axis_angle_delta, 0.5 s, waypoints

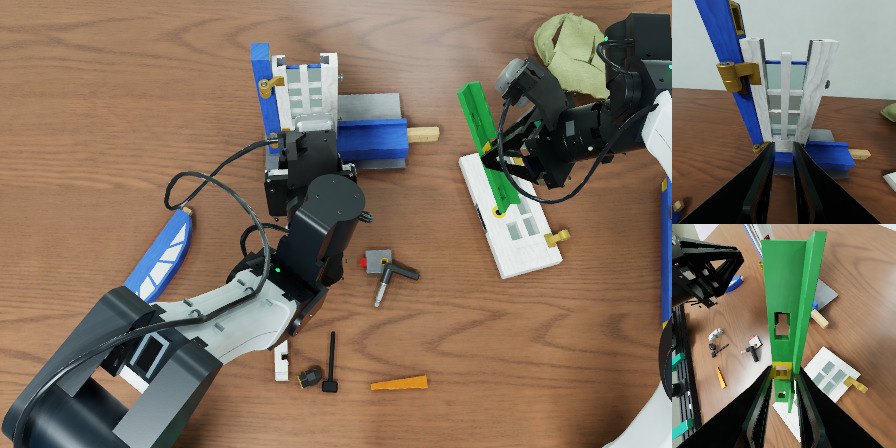R 394 -153 158, 14 67 -73, 79 -52 -32, 22. L 415 70 150, 95 7 -29, 7 -100 0, 17. Camera 34 36 901, 34 0 -94, 0 -100 0

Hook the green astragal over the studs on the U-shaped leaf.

right position: 2.5 7.0 3.9; rotation: 0.62 -0.56 0.55 27.5; gripper: 0.0
left position: 0.1 0.0 -0.1; rotation: 0.18 0.37 -0.91 0.8; gripper: 1.6
